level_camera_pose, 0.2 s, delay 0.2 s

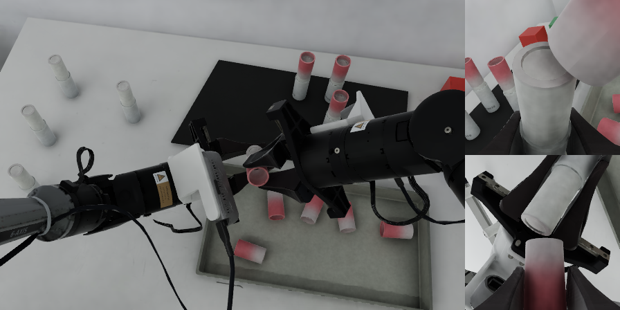R 35 477 236, -69 70 20, 52 67 -53, 24. L 35 556 291, 90 19 38, 32 30 -90, 23. Camera 681, 0 88 47, 100 0 0
R509619309431570520552567447024 L509639323590519538532530410023

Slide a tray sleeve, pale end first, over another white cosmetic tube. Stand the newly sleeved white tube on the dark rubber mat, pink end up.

R510621311431570519553566446013 L509639323590519538532530410011
